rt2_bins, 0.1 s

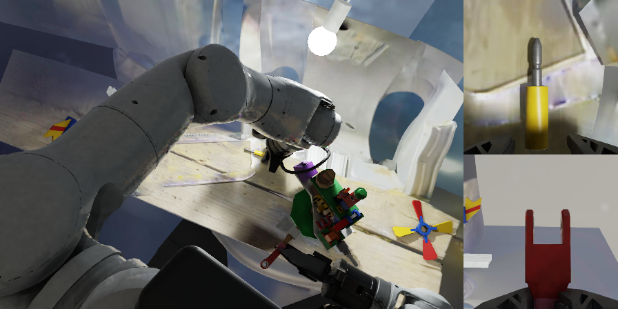R 193 -5 268, -13 99 0, -3 -1 100, 14. L 404 150 21, -8 25 -96, 96 29 0, 29. Camera 78 26 972, 27 19 -94, 59 -81 0

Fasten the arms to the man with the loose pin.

0 128 128 128 128 128 128 255 128 128 127 128 128 128 158
